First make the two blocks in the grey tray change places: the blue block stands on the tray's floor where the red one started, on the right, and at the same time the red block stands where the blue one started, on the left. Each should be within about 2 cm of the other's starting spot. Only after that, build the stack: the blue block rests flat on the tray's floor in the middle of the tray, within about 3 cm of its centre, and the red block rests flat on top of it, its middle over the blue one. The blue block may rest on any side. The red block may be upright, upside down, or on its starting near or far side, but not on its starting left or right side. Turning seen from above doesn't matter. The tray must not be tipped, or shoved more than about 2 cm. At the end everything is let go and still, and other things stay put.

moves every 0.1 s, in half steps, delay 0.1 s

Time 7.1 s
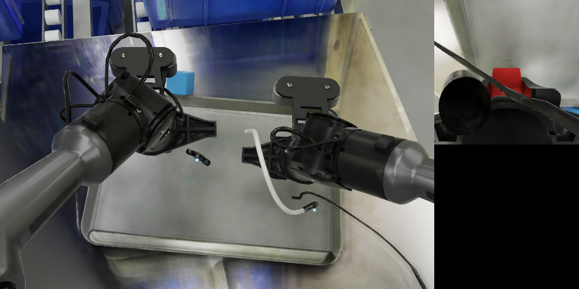C559 R532669344504589546400502506038 L481663352496589545400498496000

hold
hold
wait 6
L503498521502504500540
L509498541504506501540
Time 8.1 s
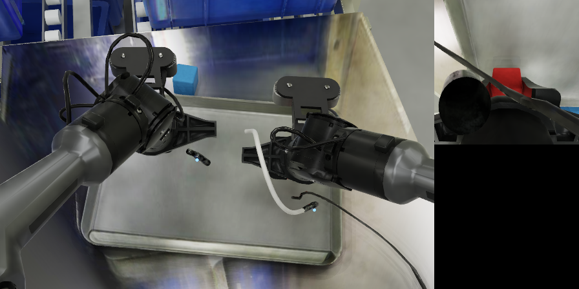C559 R532669344504589546400502506038 L481663352496589546400498496011

L520494593510514499540
L525496634514518500540
L529494653516522498540
L531492655516522498525
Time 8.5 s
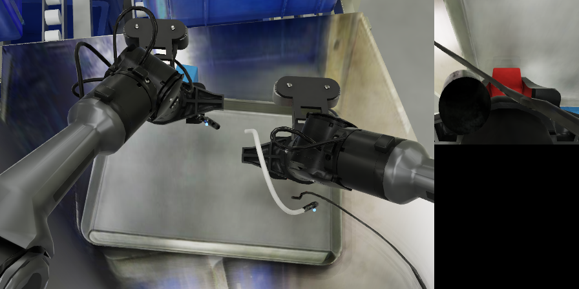C559 R532669344504589546400502506038 L485663372500585552400497505076

L525490608510518497509
L518486565506512497500
L511482528504506497500
L510474513507504495500
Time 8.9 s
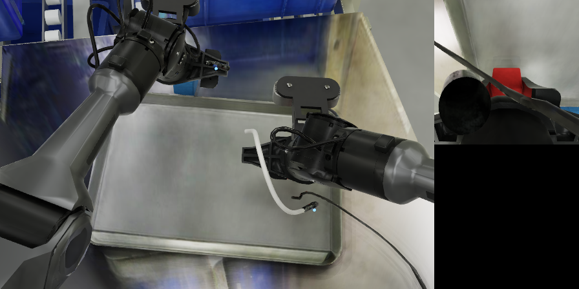C559 R532669344504589546400502506038 L487666386503584553401496512085

L511470507507502495500
L511470507507502495500
L509470507507500495500
L511470505507500493500
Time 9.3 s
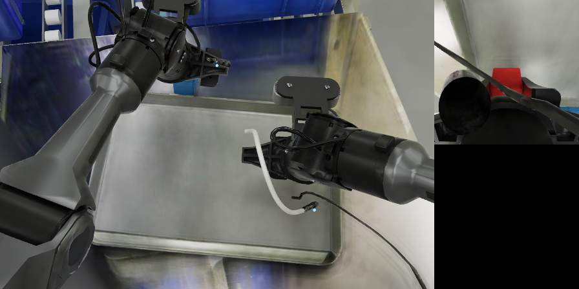C559 R532669344504589546400502506038 L487666386503584554401496512085

L509474505505500495500
L508478503505500495500
L503480504
L502488502
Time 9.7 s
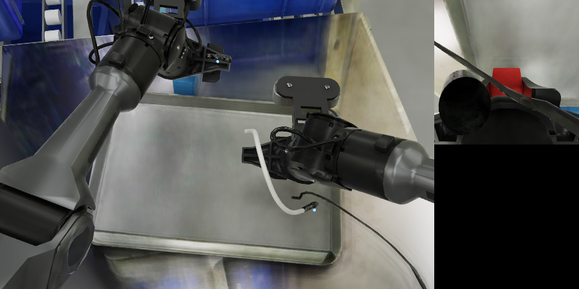C559 R532669344504589546400502506038 L488663386505583555401498512085

L502494502
hold
hold
L501510506
L503524510
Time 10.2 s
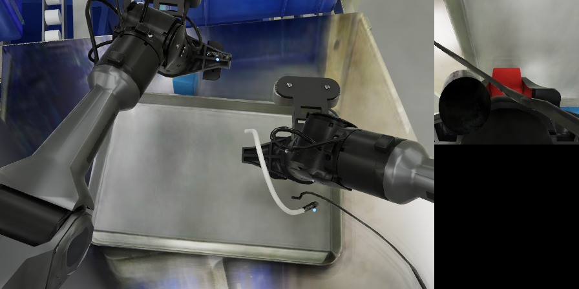C559 R532669344504589546400502506038 L488663387506583556401499512085

L504542519500502500488
L505562525500502502488
L504566519498502502494
L501560510
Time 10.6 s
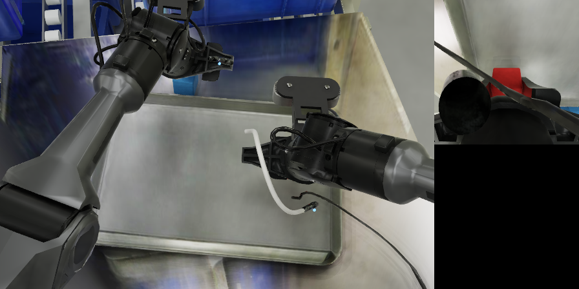C559 R532669344504589546400502506038 L489669389506583556401499513074

L499540506
L498526504
L496524499498500502488
L496524498498500502488
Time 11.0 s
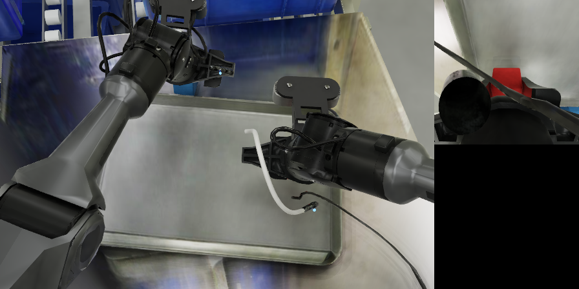C559 R532669344504589546400502506038 L490671391507582557401499514068

L494522497498500502494
L494520497
L494516497
L496512498
